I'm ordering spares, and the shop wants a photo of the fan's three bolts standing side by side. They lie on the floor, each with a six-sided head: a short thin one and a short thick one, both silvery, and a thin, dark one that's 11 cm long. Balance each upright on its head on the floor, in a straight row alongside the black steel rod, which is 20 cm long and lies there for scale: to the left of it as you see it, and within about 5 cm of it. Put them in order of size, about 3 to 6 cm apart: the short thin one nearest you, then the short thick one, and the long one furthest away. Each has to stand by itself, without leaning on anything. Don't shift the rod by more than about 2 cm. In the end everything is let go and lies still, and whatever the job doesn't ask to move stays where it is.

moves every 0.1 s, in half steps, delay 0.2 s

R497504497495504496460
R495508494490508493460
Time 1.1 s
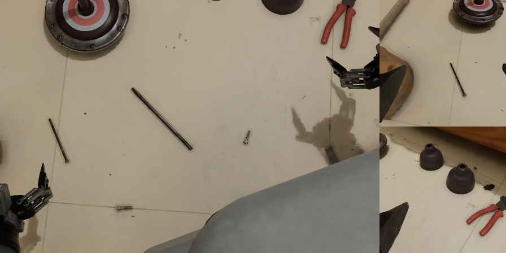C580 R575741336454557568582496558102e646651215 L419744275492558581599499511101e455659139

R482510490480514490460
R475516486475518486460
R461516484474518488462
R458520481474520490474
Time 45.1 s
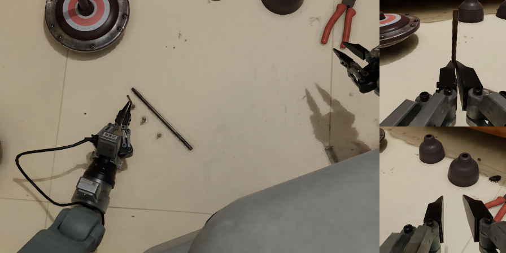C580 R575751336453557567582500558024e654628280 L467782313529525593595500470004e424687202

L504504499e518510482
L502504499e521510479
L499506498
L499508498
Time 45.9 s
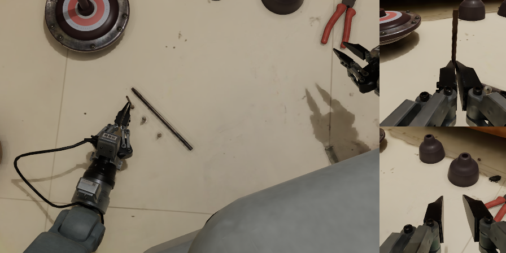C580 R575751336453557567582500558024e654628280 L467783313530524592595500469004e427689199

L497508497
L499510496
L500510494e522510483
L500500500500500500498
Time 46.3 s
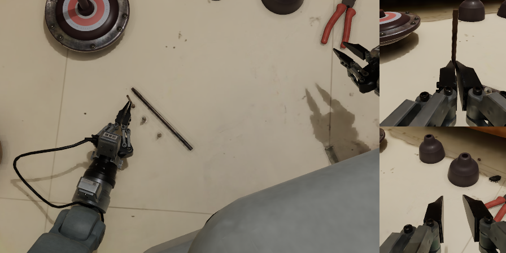C580 R575751336453557567582500558024e654628280 L467783314529524593595500470004e430690197

L500500500
hold
hold
L502502499500502500522
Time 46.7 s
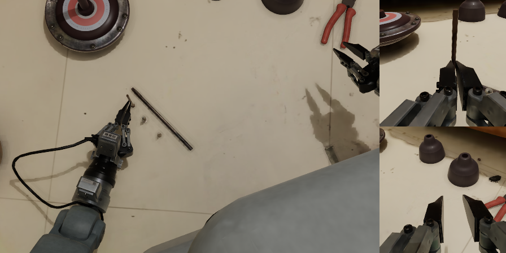C580 R575751336453557567582500558024e654628280 L467783314529524593595500470004e431691196

L502502499500502500522e493498508
L501502498500502500517e491496508
L501500498499502502505
hold
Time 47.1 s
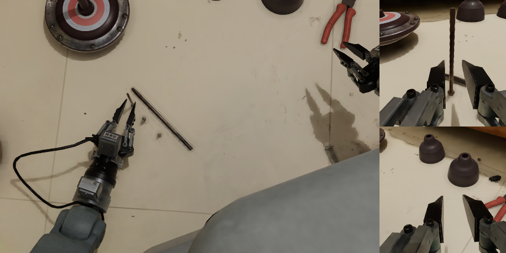C580 R575751336453557567582500558024e654628280 L468783314530524593595500469023e431690197

hold
hold
hold
hold
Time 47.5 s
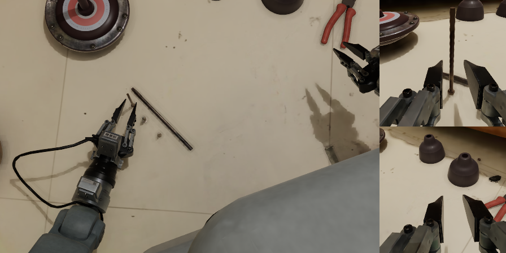C580 R575751336453557567582500558024e654628280 L467784313530524592595500469024e430690197

hold
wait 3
L497494491
L492488479
L486472450
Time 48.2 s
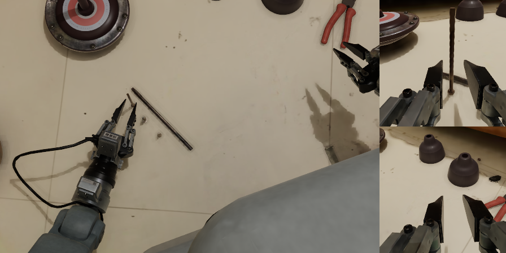C580 R575751336453557567582500558024e654628280 L467783313530524593595501469024e429689195

L483456432e479462425
L482442428e475452415
L483432437
L487440452501500498500
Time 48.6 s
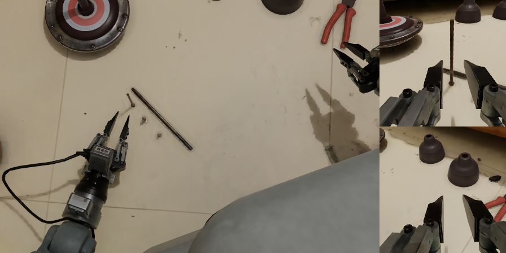C580 R575751336453557567582500558024e654628280 L463775302530524592595501469024e424683186

L496454465
L501476484e502486471
L502490494e510498480
L500498500
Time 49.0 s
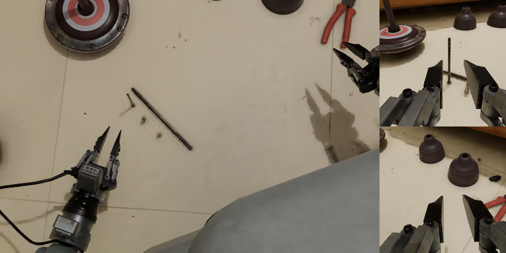C580 R575751336453557567582500558024e654628280 L461766295530524592595500469024e419675178

hold
hold
hold
hold
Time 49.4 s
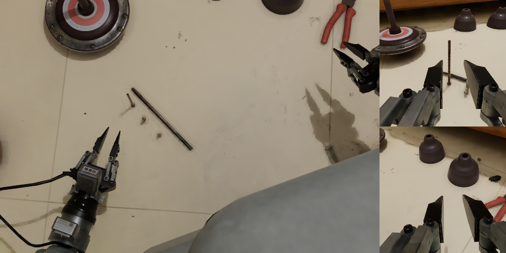C580 R575751336453557567582500558024e654628280 L461766295530524592595500469024e420675176

hold
hold
hold
hold
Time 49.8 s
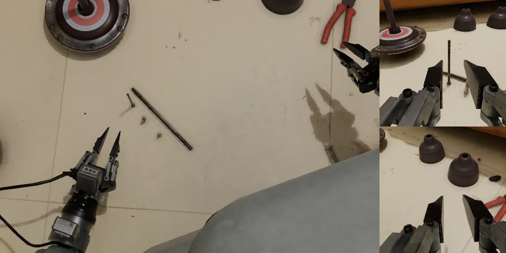C580 R575751336453557567582500558024e654628280 L461766295530524592595500469024e420675176

hold
hold
hold
hold
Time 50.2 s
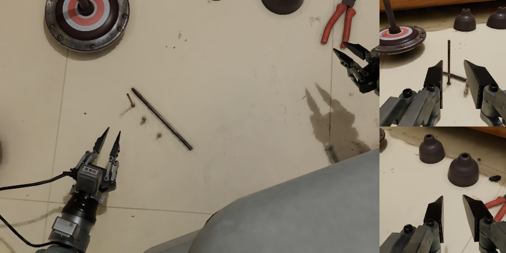C580 R575751336453557567582500558024e654628280 L461766295530524592595500469024e420675176

hold
hold
hold
hold
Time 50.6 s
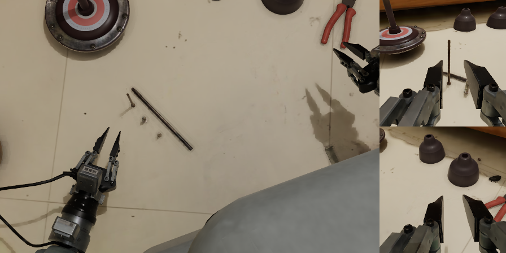C580 R575751336453557567582500558024e654628280 L461766295530524592595500469024e420675176

done
